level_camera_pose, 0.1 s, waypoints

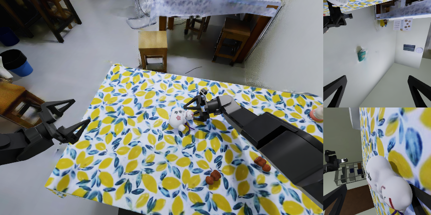R 125 592 332, -94 34 -5, 34 94 1, 99. L -274 412 233, 72 4 69, -69 -4 72, 99. Base. Camera 646, 0 86 52, 100 0 0
R531648333406534495534594501099 L432603308572504569431496572099 B500500500

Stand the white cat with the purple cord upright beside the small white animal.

R531648333406535494535594501100 L432603308573503569431498573100
